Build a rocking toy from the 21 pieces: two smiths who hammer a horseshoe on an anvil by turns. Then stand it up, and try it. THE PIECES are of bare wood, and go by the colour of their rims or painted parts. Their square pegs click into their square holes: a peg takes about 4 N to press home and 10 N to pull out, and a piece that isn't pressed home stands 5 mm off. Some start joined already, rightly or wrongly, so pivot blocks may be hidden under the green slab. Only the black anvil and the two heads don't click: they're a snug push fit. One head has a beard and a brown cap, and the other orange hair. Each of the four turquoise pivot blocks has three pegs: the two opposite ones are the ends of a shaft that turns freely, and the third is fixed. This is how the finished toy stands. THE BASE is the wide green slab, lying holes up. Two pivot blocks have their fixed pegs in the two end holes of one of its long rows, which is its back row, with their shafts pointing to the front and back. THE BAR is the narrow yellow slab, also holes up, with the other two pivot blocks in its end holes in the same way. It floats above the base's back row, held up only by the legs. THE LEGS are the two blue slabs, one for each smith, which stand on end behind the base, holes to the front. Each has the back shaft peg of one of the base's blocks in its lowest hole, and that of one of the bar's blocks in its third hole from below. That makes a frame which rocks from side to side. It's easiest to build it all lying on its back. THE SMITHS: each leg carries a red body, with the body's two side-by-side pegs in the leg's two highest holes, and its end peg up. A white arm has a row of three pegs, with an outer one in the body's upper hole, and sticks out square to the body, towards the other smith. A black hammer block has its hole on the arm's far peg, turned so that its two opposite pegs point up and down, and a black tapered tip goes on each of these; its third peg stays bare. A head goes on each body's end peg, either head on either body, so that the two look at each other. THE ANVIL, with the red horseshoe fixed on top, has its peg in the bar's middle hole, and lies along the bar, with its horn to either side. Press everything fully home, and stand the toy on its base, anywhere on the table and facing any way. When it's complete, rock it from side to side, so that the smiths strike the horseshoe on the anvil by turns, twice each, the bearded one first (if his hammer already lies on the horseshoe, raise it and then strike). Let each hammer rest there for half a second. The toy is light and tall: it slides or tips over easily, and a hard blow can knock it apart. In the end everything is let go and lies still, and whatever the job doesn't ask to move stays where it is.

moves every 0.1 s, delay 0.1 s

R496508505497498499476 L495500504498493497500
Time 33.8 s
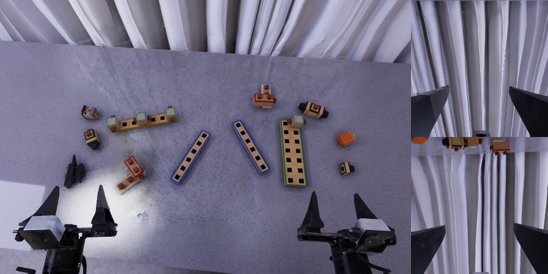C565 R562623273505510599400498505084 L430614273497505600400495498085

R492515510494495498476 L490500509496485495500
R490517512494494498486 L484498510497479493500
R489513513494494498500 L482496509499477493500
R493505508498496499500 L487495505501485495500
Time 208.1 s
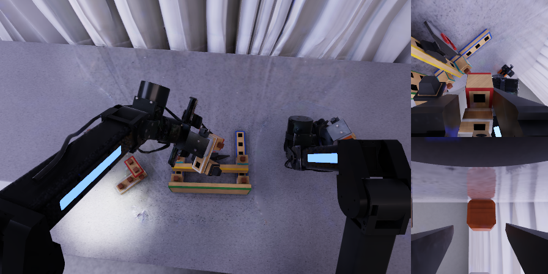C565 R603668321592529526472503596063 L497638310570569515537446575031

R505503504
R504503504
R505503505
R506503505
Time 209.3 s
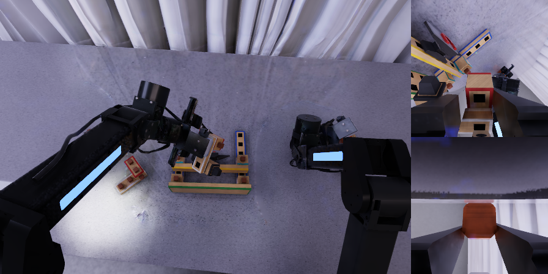C565 R607669323592530526472503596036 L497638310570569515537446575031

R500502501
R500502501
R500502501
R500502501
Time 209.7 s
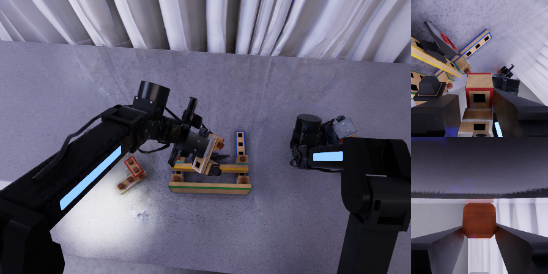C565 R607669323592530526472502596036 L497638310570569515537446575031

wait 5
R500495500
R500488500 L501500499
R500480500 L502499498
R500472499 L503499498
R490473496500496502490 L503498498
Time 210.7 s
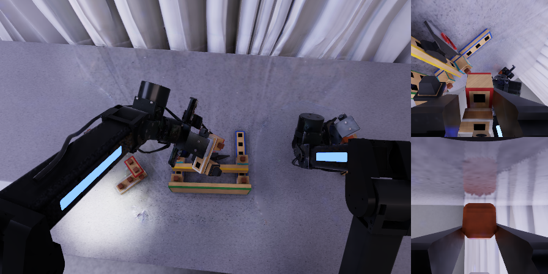C565 R607665324590532528469503595036 L498638310570569515537446575031

R479479492497490506490 L503497498
R472482492496486509490 L504497497
R472483493496485510490 L505497496
R473483493496485509490 L503498498
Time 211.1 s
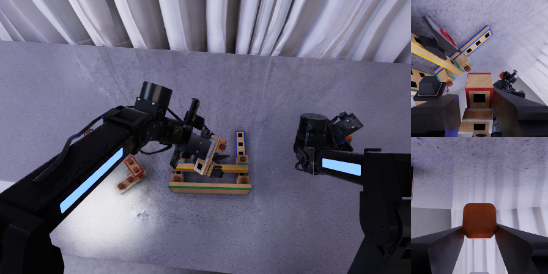C565 R598661321579545541453503588036 L499637308571569514538446575031

R473483492495485509490
R473483492495485509490
R473483492496485509490
R473484492496485509490
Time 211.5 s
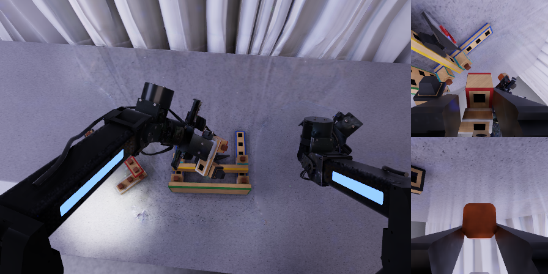C565 R587657318561560552435500576036 L499637308571569515537446575031

R473483492496484509490
R473483492495484509490
R472483492495484509490
R472484492495484509490
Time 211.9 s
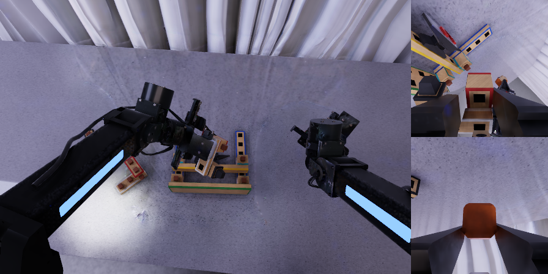C565 R576653315538572558420494560036 L499637308570569515537446575031

R473484492496484509490
R473483492496484509490
R473481492496484509490
R474481493497484509490
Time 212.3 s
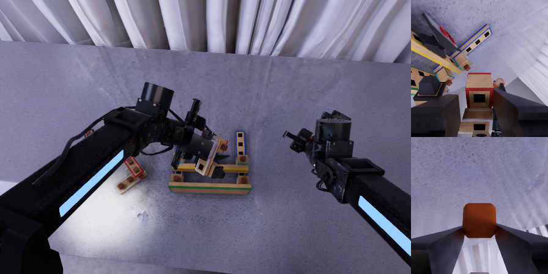C565 R564650312513580558411484543036 L499637308570569515537446575031

R474482493497484509490
R474482493497484509490
R474481493497484509490
R475481492497484509490
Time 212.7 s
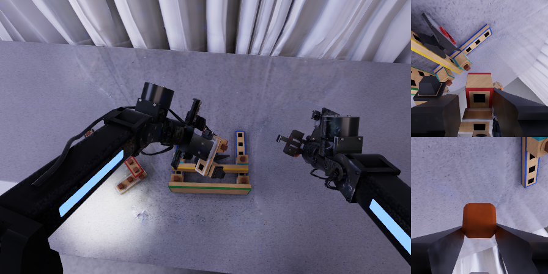C565 R553646309489584553407472525036 L499637308570569515537446575031

R474482492497484509490
R474482492497484509490
R473482492497483510490
R473483491496483510490
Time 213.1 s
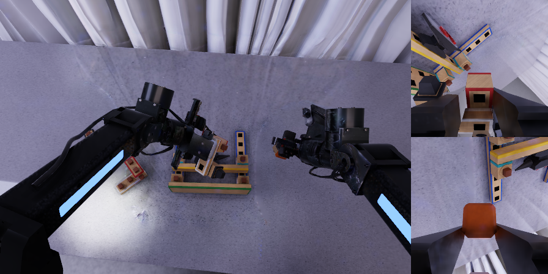C565 R542641305466584542409459508036 L499637308570569515537446575031

R473484491496483510490
R472484490497482509490
R471484490497482509490
R472484490497482510490
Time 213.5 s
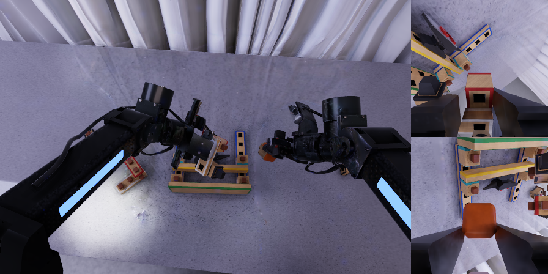C565 R531637302445579527417445492036 L499637308570569515537446575031

R472484489496482510490
R473485489497483510490
R475485490497485509490
R483488493499488506490
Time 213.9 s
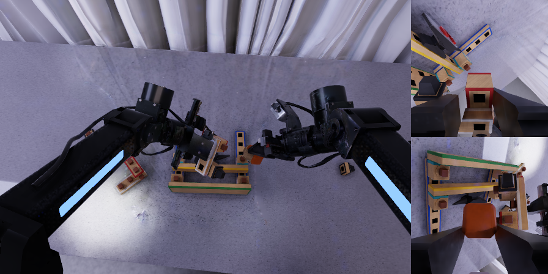C565 R520633298431571509428433481036 L499637308570569515537446575031

R485491495500491505490
R486493497500492504490
R487493498500493503490
R490493499501494502490
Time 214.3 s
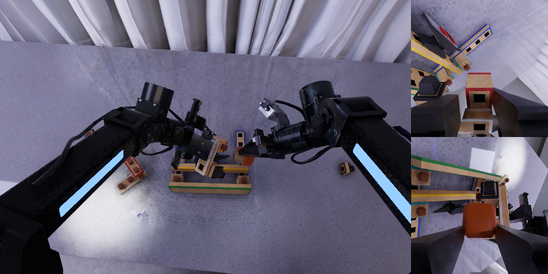C565 R515631297426567500435428476036 L499637308570569515537446575031

R491494499501495502490
R491495499501496502490
R492496501501497501490
R493497504
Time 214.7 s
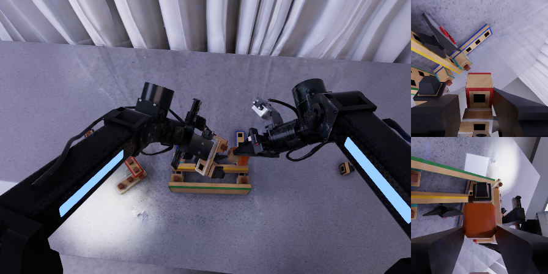C565 R512631297424565496438425475036 L499637308570569515537446575031

R495498504
R497497502
R499496502
R499496502503500499490
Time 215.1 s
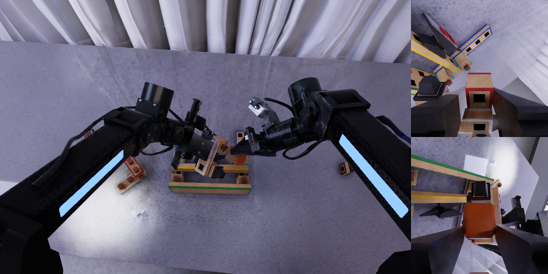C565 R511631298424564495439425475036 L499637308570569515537446575031

R499496501503500499490
R499496501
R500497500
hold
hold
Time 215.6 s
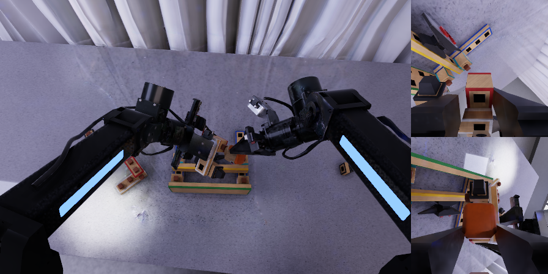C565 R511631298424565496438426473036 L499637308570569515537446575031

hold
hold
hold
hold
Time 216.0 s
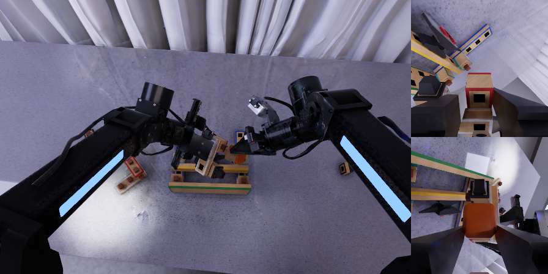C565 R511630298424565497438427473036 L499637308570569515537446575031

R499501502501501502490
R497502503502503504490
R497501503501502503490
R497498503
R498498502
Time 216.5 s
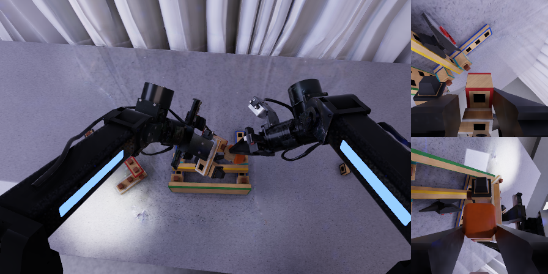C565 R511631299423564500438426473036 L499637308570569515537446575031

R498498501
R498499501
R497500501
R497500501
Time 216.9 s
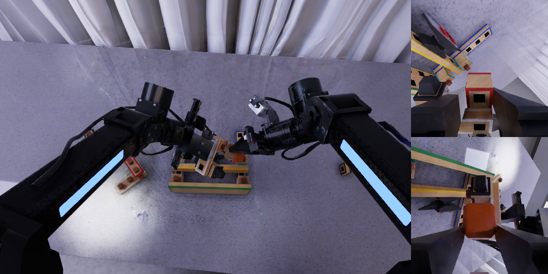C565 R510631299423564500439426472036 L499637308570569515537446575031

R498500501
R498500501
R498500501
R498500501
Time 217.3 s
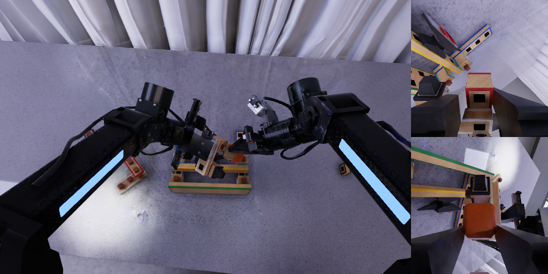C565 R510631299423564499439426473036 L499637308570569515537446575031

R498500501
R498500502501500501490
R498500503
R499500502
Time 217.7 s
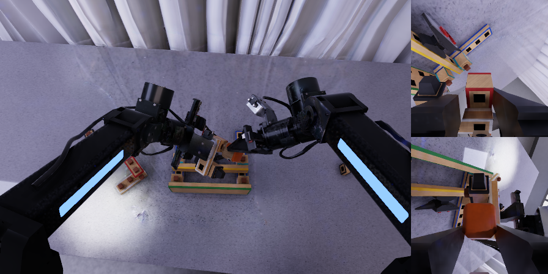C565 R509631300422563500439425473036 L499637308570569516537446575031

hold
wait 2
R498501502
R496502503 L500500501
R495502505 L505497496499502497490
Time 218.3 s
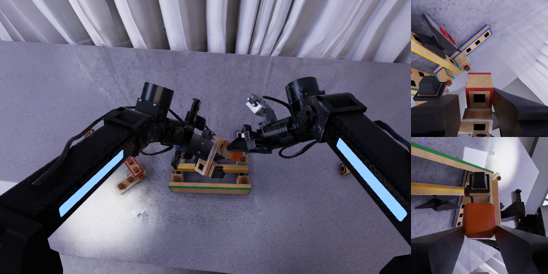C565 R509632301422563500440425472036 L499637308570570516537446575031

R495502505501500500490 L510494492498504495490
R496502504 L511493492498504495490
R497501505503500500490 L514491489498506493490
R497501505503499500490 L516489487498507492490
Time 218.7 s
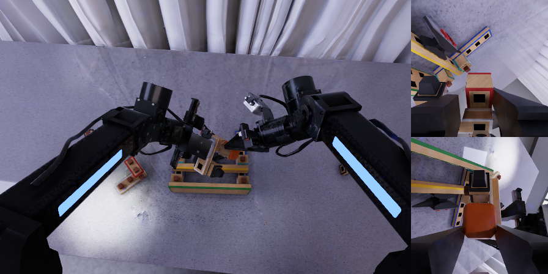C565 R508632301422563500440425472036 L498637309570570516536446576031

R497501505503499500490 L518488485497508491490
R497501505503500501490 L518487484497508491490
R497501506504500501490 L520486483497509490490
R497500507505499501490 L522485481496510489490
